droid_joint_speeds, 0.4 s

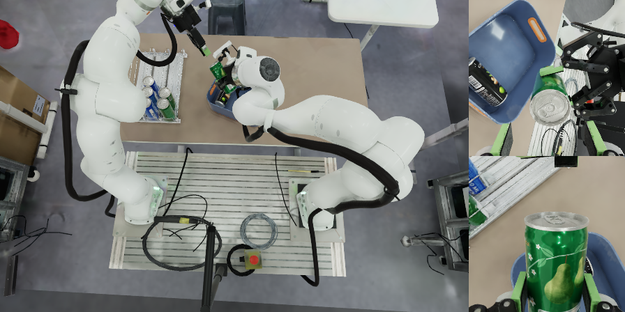R joints 25 -10 22 -137 13 165 -9, 421 38 209, 42 45 -79, 73 -69 -1, 53. L joints -31 19 23 -86 -50 72 51, 482 103 274, -54 -58 -61, -59 -26 76, 71. Camera -194 -26 1155, 29 1 -96, 3 -100 0

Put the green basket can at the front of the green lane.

[0.00, 0.00, 0.00, 0.00, 0.00, 0.00, 0.00, 0.84, -0.03, -0.03, 0.00, -0.07, 0.01, 0.05, 0.00, 0.15]
